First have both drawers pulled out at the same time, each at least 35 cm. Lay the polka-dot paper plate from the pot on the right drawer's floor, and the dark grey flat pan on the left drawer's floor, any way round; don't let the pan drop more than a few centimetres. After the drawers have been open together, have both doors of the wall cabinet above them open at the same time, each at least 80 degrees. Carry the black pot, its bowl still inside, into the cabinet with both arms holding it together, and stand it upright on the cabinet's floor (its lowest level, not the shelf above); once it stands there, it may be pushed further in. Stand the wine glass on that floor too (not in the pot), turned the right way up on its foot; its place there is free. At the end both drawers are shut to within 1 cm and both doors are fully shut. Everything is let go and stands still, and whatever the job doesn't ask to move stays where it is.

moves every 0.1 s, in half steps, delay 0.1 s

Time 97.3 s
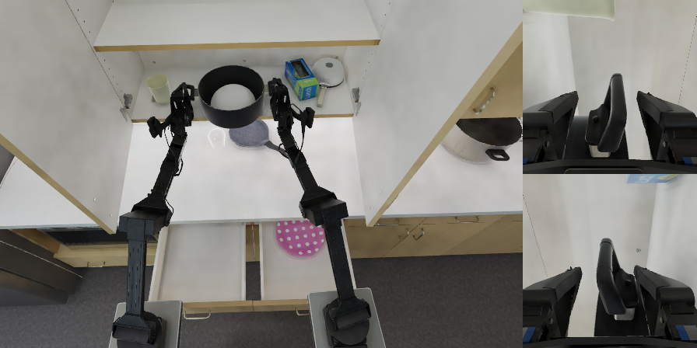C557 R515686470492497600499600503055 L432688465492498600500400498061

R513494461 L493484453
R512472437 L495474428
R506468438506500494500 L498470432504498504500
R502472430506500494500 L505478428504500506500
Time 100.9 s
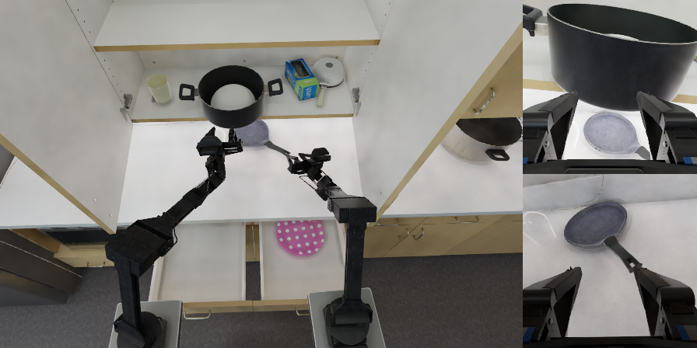C557 R535755440459535584591521536055 L470695427504503600600492497061

R518576529494482462500 L528512538499502520500
R516576527496482462500 L517508553500500506500
R515552517498490476500 L504504562
R510528507497498492500 L492506568
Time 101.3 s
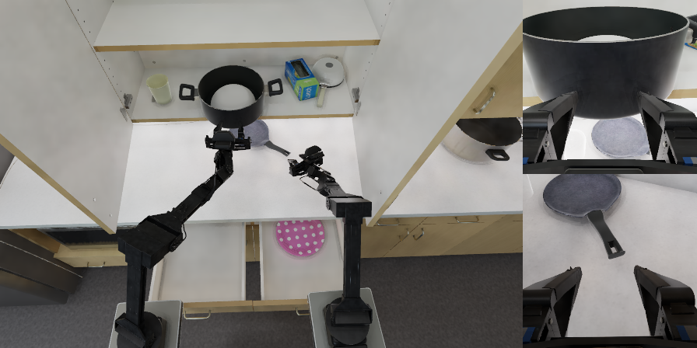C557 R538767444459545579589500546055 L475695434505503600600501495062

R506508502 L483506573
R504506500 L479506575
R502506498 L478506569
R504506498 L480502559
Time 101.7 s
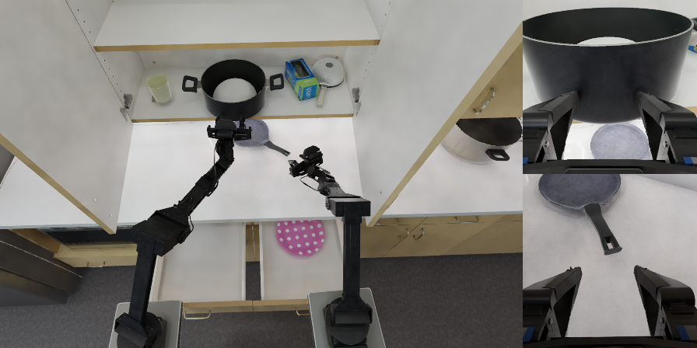C557 R538768445459546579588498547055 L475695446505503600600502495062

R502504498 L481504549
L480506535
R502506498 L478504531
R502504498 L476504531
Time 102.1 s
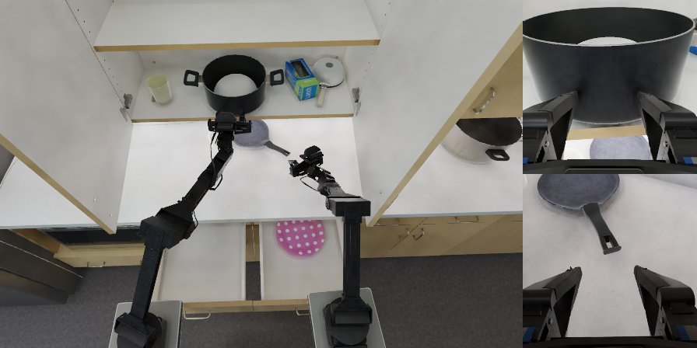C557 R538768445459546579589500546055 L475695452505503600600502495062

L478506529
L476504527
L476504527
L476506527
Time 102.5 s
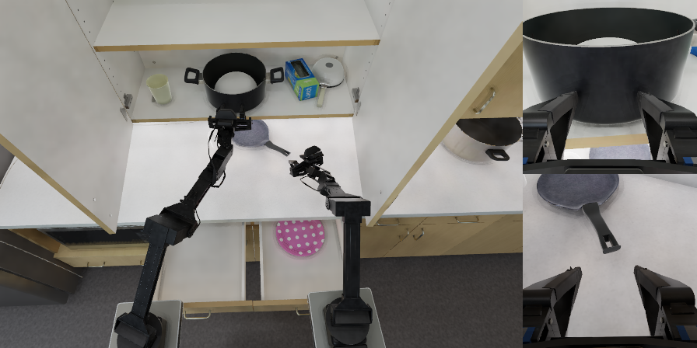C557 R538768445459546579589500546055 L475695455505503600600502494062

L474506526
L475504520
L475506514
L477504511
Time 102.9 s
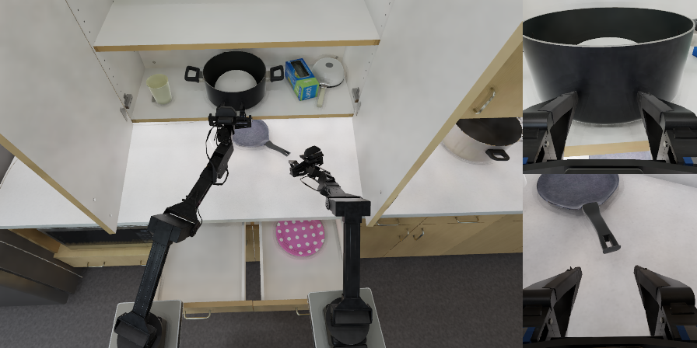C557 R538768445459546579589500546055 L475695457505504600600501495062

L475506510
L475504510
L475506510
L477504509
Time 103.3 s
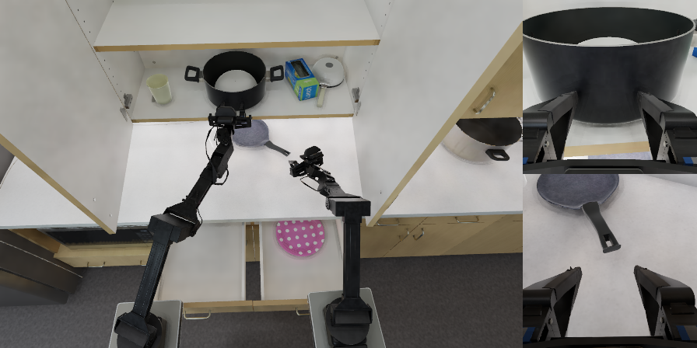C557 R538768445459546579589500546055 L475695457506504600600501494062

L475502508
L480504507
L482502507
L492500503
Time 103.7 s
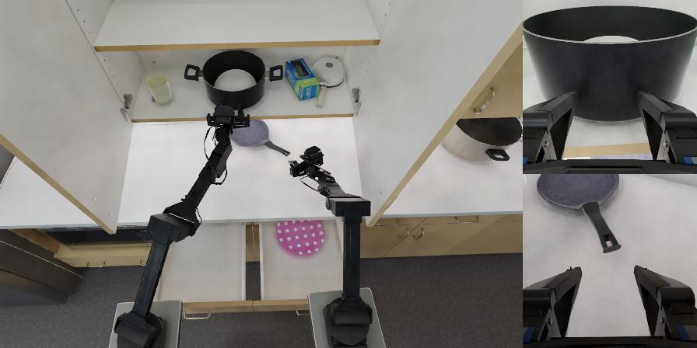C557 R538768445459546579589501546055 L472696458504504600600500496062

hold
L504498498
L506498496
L506498496
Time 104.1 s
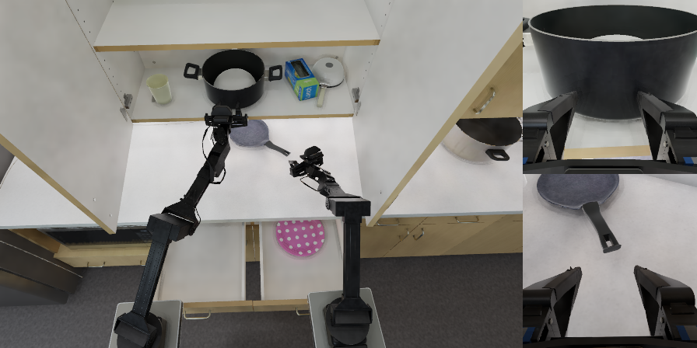C557 R538768444459546579589501546055 L471696458503504600600500497062

L510498497
L508500497
L508500497
L508500497
L508500497
R490516523500504500500 L506496468
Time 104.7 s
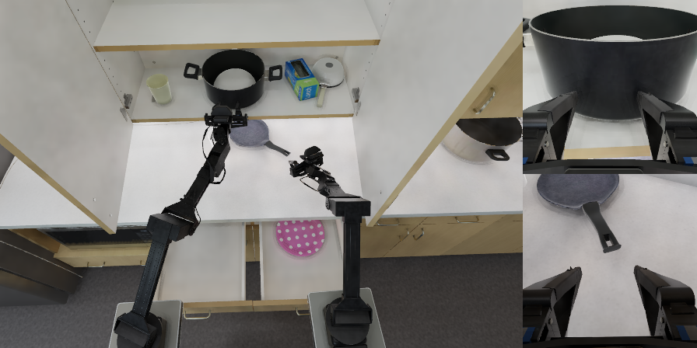C557 R539769445460546579589501545055 L471697458503504600600500497062

R479532547500510500500 L506496442
R479526539500508500500 L507476448
R467520540502504500500 L514464439506504506500
R465520548502504500500 L521470423504506504500
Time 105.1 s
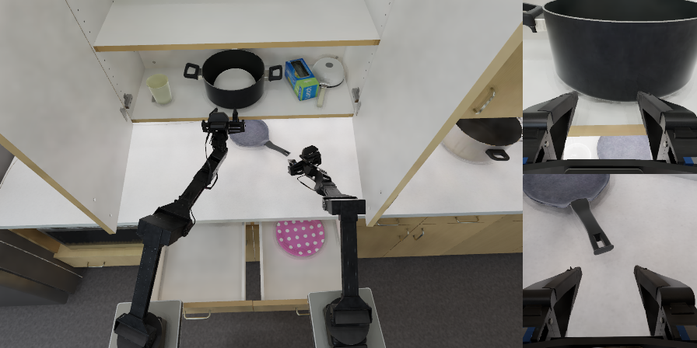C557 R537774451464547580591501541055 L468699451502506600600499499062

R475512539 L524472437504506502500
R478508531 L526472438504506502500
R476502531 L518480439
R478500529 L518476437
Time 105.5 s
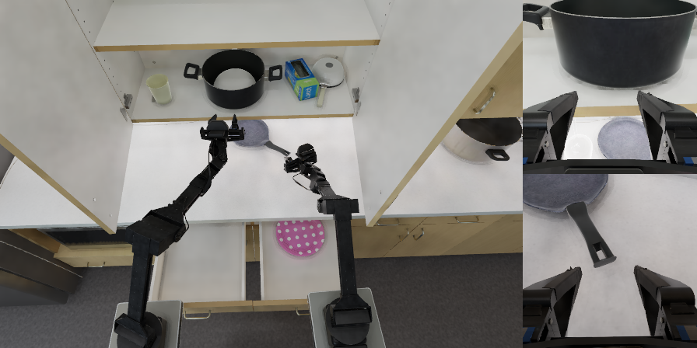C557 R535778457465548581592501539055 L468697440503505600600500497062

R481498519 L519478457
R481496517 L520482463
R483494517 L516488465
R481494517 L516482463
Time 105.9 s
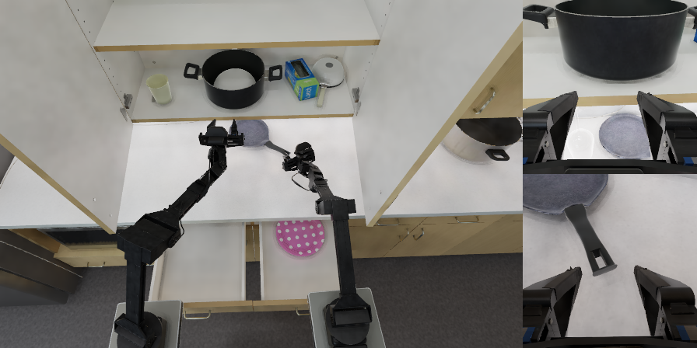C557 R533779459465548581592501539055 L468696435503505600600500497062

R483492517 L518486467
R483494515 L520486471
R485490515 L520488473
R485492513 L520486473
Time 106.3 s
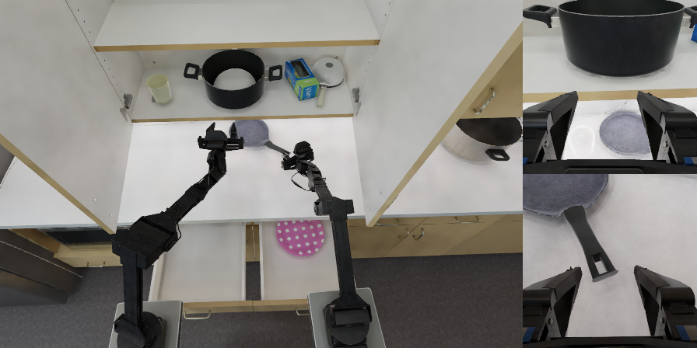C557 R533780460465548581592501539055 L468696431503505600600501497062

R485490513 L518488473
R485490511 L517490479
R485488509 L519490483
R488488507 L521490487
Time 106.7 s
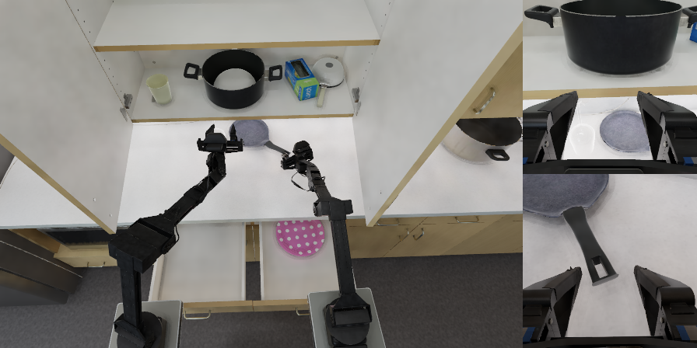C557 R532780461465548581592501539055 L468696429503505600600501497062

R490488507 L519490489
R490488507 L521488491
R490486507 L519488491
R492490505 L516492493
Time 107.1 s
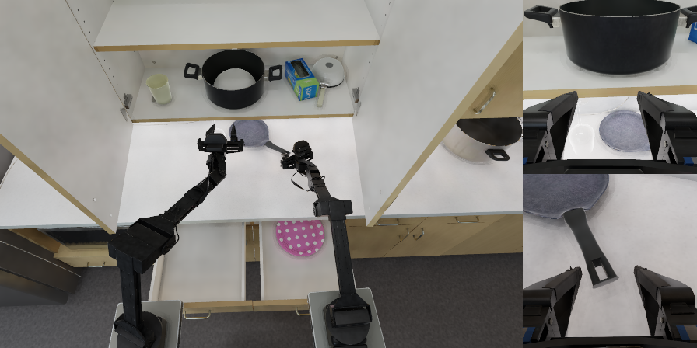C557 R532779462465547581592501539055 L469695429503504600600501497062

R492496501 L508496495
hold
hold
hold
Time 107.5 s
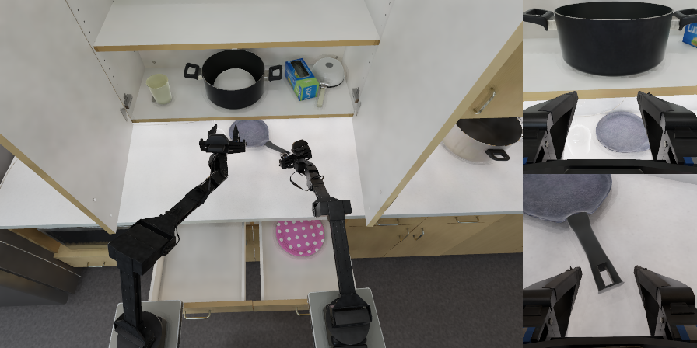C557 R530779462465547581592501539055 L470694428504504600600500496062

hold
hold
R502498500500502500460
R500500500500500500460
R502498500500500500460
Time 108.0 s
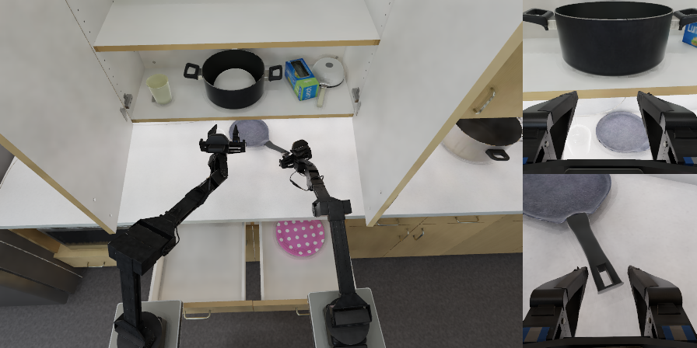C557 R530779462465547581592500539033 L470694428504504600600500496062

R504500500500500500467
R504498500500500500468
R504500500500502500468
R504498500
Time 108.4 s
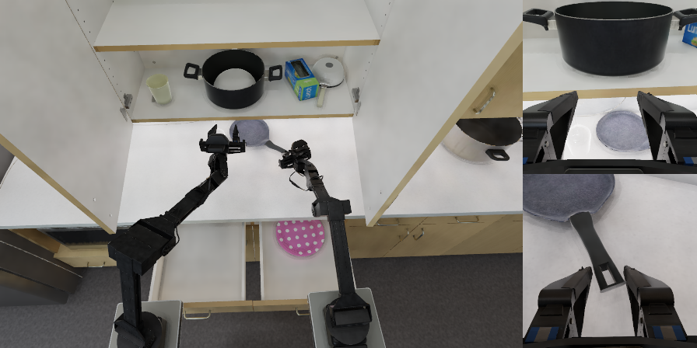C557 R530779462465547581592500540033 L470694428504504600600500496062

hold
hold
hold
hold
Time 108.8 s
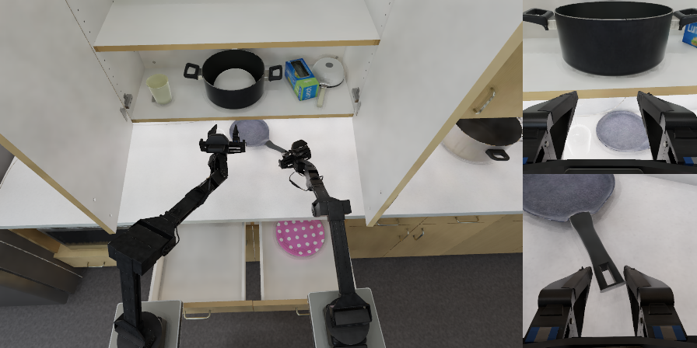C557 R530779462465547581592500540033 L470694428504504600600500496062

hold
hold
hold
R504496502
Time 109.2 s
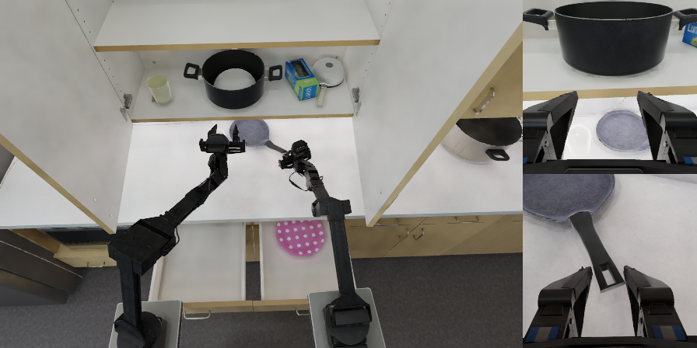C557 R530779462465547581592501539033 L470694428504504600600500496062

R502496502
R502496502
hold
R502496502
R502496502
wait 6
R501500486 L483520487494502502490
R498496474 L464540474488502503490
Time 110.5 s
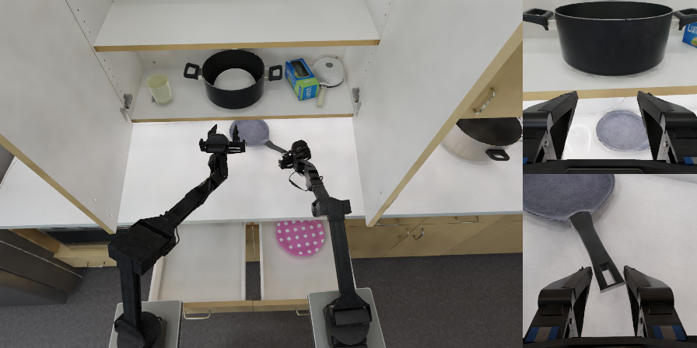C557 R530779460465547581592500540032 L470697426505506600600500495055

R498498464 L452550467484504505495
R499500460 L442552468484504505500
R495502456 L440556466482502505500
R491502457 L442558464482502507500
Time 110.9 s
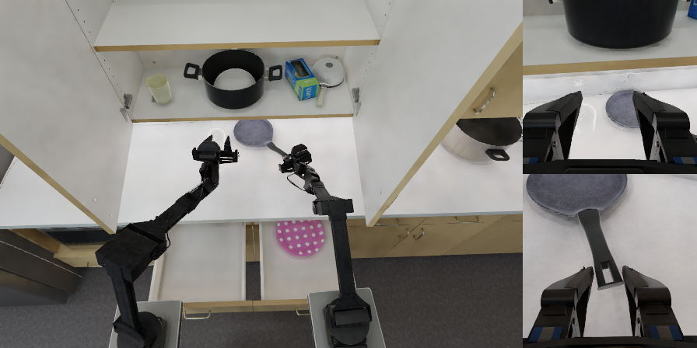C557 R530779455466547581592498539029 L462704420507515599600502492053

R485502455500502504472 L446556464482502505500
R481500453500504504473 L446560463482502503500
R475500450500506504474 L444562464482502503500
R469502450500506506475 L442562464480500503500
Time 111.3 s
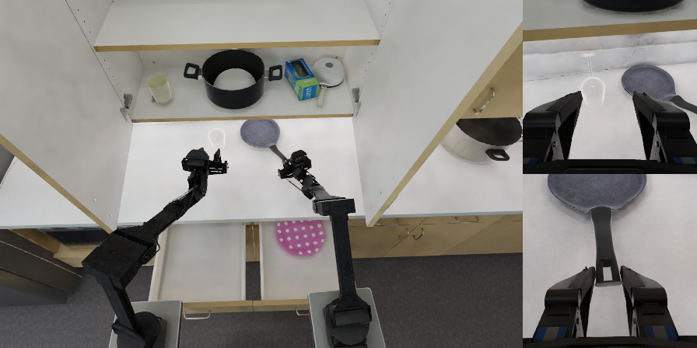C557 R529779446469547583593498536025 L452715413509527596600502491053

R461502449500506506490 L442562464480500503500
R455500449500506504490 L444564462480498503500
R447500449500506504490 L442562464480498503500
R445500446500506504490 L444564462478498501500
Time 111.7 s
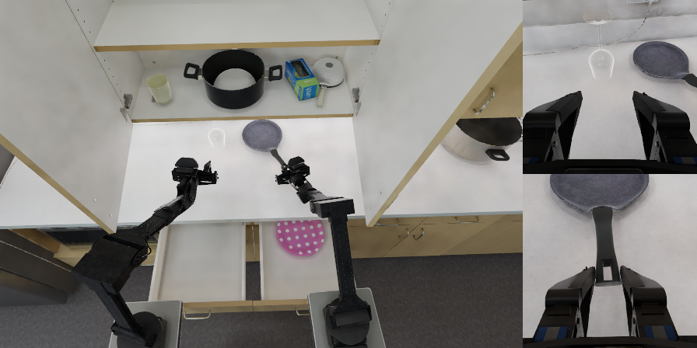C557 R526779439474547584595498531025 L443724406508538592600501491053

R443500448502504504490 L444564462478496501500
R436502440502506504490 L459548475484496501500
R432500434502508504490 L481528489492498501500
R422502429500514502490 L492516495
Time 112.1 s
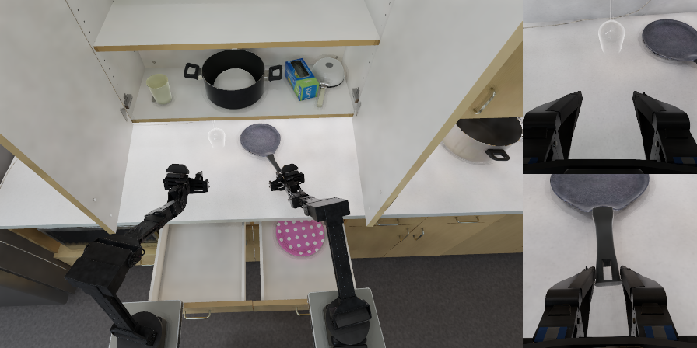C557 R519779430479547586597499524025 L438729402507545589600500492053

R420502431500520502490 L494512500
R418502435502524502490 L496514500
R420502437502526502490 L496514500
R428502441502524500490 L496512500
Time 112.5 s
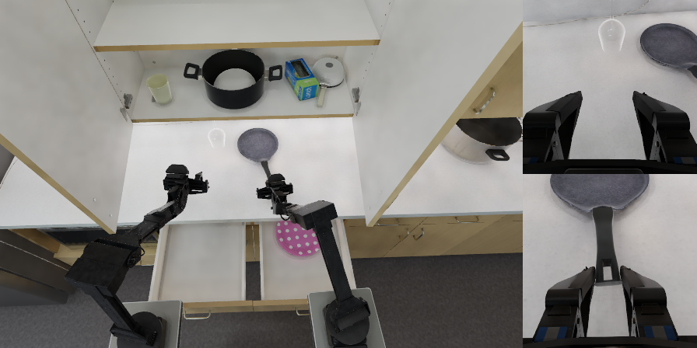C557 R508779421490547588599499511025 L438729402507545589600500492053

R439502450500522500490 L496512500
R455502459502520500490 L496510500
R471502476502512500490 L498510500
R479500483502510500490 L498508500
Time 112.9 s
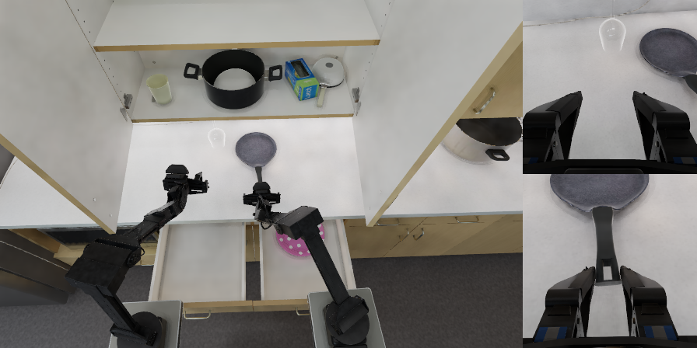C557 R499779414500547588600500500025 L437730402507545589600500492053

R479506483502510498490 L498506500
R481506483502510498490
R479506483502508498490
R481510483502506498490
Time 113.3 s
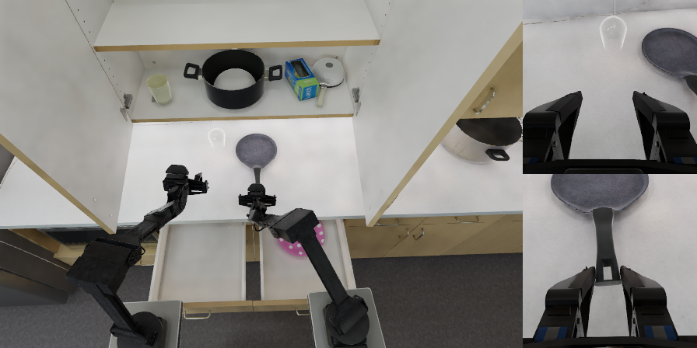C557 R497777412504547588600500495025 L437731402507545589600500492053

R485514483502506496490
R483514483502506496490
R483516483500506496490
R489518485
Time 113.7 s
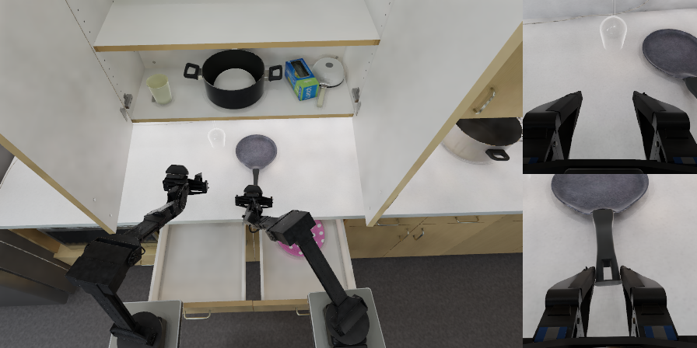C557 R494777411508546588600500491025 L437731402507545589600500492053

R495518488
R497520490
R497518490
R497518492
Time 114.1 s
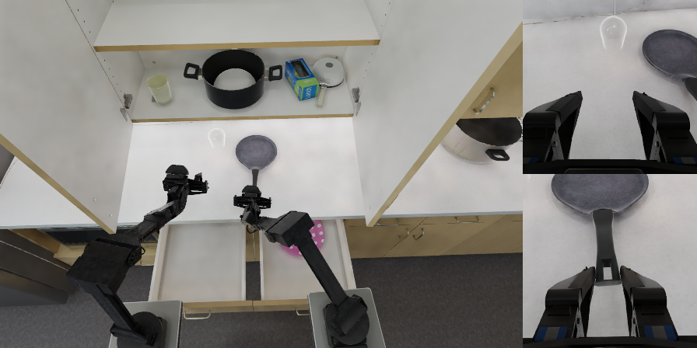C557 R494777410509547588600500490025 L437731402507545589600500492053

R499518492
R499516492
R498510494
R498504496
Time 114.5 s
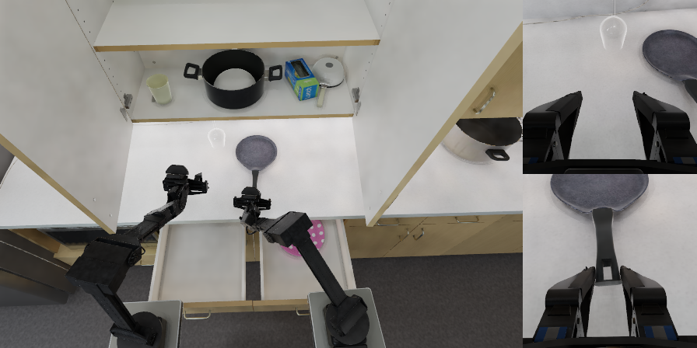C557 R494778410509546588599499490025 L437731402507545589600500492053

R500504498
R498504498
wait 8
R500502498500500500520
R500502498500500500520
R500500500500500500516
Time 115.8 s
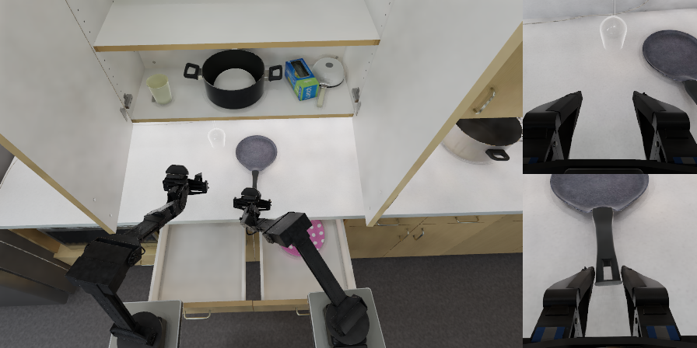C557 R493779409509546588600499491042 L437731402507545589600500492053

hold
R506500502
R506500502
R506500502
R506488492
R505474480
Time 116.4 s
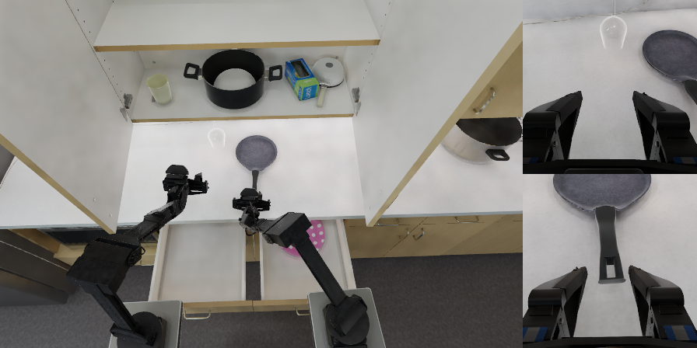C557 R494780408510547588600497490044 L437731402507545589600500492053

R512452465502500502500
R511426457508498506500
R511418455509498509500
R533434460511498513500
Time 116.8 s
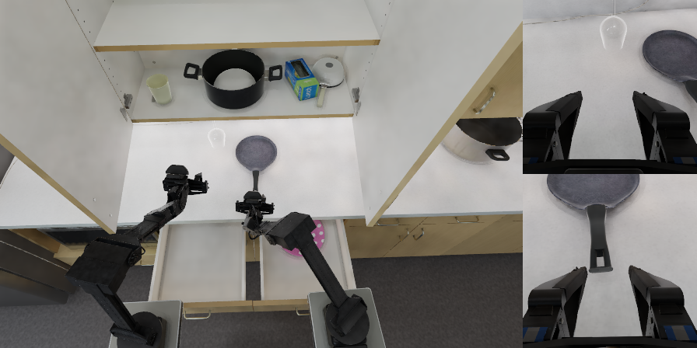C557 R497773402509546589600499490044 L437731402507545589600500492053

R552450467515498517500
R570462472515498519500
R582466477513498521500
R583466479512498525500
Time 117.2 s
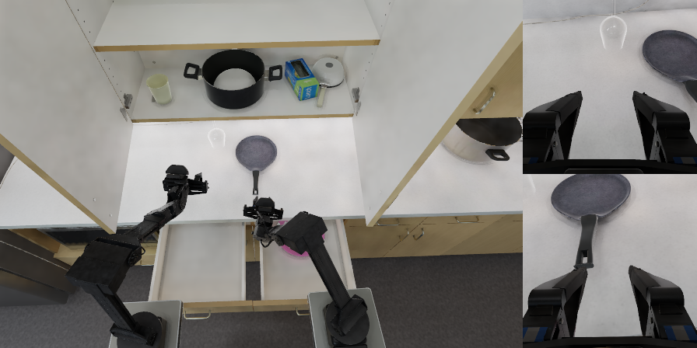C557 R509767395501539592599514492044 L437731402507545589600500492053

R574470479510498525500
R572472477506500528500 L520510499
R574472475506500534500 L542522499498502498500
R557478482504500524500 L542520497
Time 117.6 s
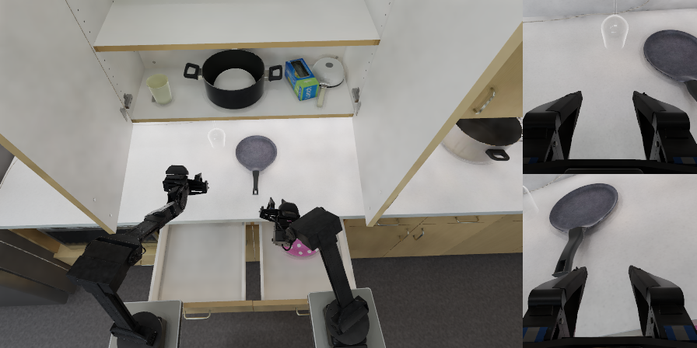C557 R519764392495536593595532493044 L438733401506546588600499494053

R551484483501502520500 L558522498
R543484483500502524500 L566528502
R547484481500502526500 L580530503502504498500
R539488488501504516500 L560516502
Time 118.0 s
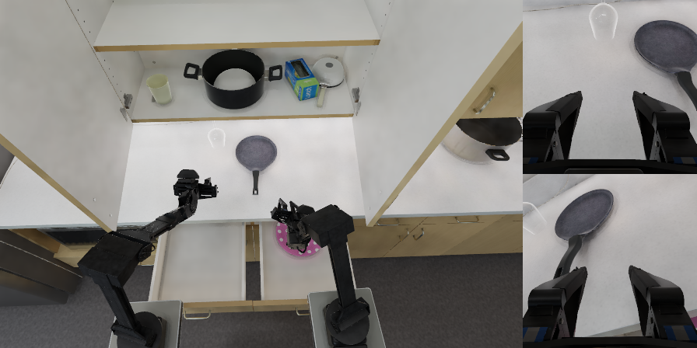C557 R527762389490534593588546493044 L448740400507548588600499493053

R537488486501504516500 L558516504
R535488484499502522500 L562522504
R545486483498504526500 L578532501
R539490488499504516500 L562518500
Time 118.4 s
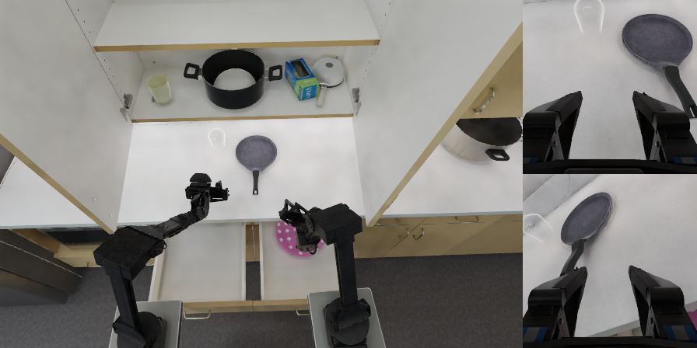C557 R534760387487533593581558490044 L459746400508548587600498492053

R535492486499504516500 L560516500
R533492484499504520500 L562522504502502502500
R543490483498506524500 L576530501
R535492486499506516500 L564516498
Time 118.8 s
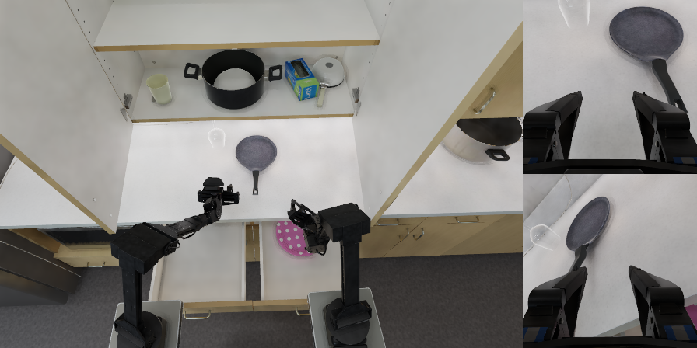C557 R538759385485532593573567489044 L466752400507548587600500492053

R531494486497506516500 L564516498504500500500
R531492484497504520500 L566520502
R537492482499506522500 L572528501
R535494486499506516500 L562516498504500500500
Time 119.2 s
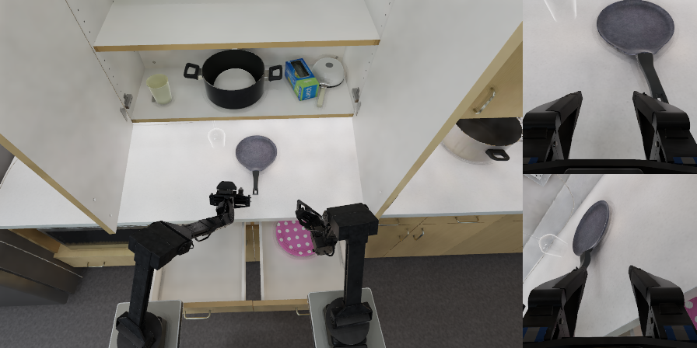C557 R543758384483531594564576486044 L476757400506548587600500493053

R521496491499504508500 L552510499
R506498492 L544508503
R505500492 L544506501504500500500
R505500492 L542502501
